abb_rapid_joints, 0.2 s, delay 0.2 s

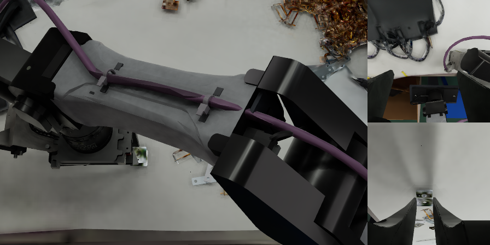R joints 62 130 103 -64 0 -28, 207 86 27, 1 -1 -100, 100 -1 1, 22. L joints 12 86 110 -88 5 9, 270 305 306, 44 0 -90, 2 -100 1, 87. Camera 0 -2 703, 35 2 -94, 0 -100 -2
T_ROB_R: MoveAbsJ [61.7,129.8,103.1,-63.6,0.3,-27.9], vmax, fine, tool0;
T_ROB_R: g_MoveTo 21.8;
T_ROB_L: MoveAbsJ [11.8,86.0,110.0,-88.4,5.2,9.0], vmax, fine, tool0;
T_ROB_L: g_MoveTo 87.0;

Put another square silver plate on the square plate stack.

T_ROB_R: MoveAbsJ [61.5,130.4,102.5,-63.3,0.2,-27.1], vmax, fine, tool0;
T_ROB_R: g_MoveTo 0.0;
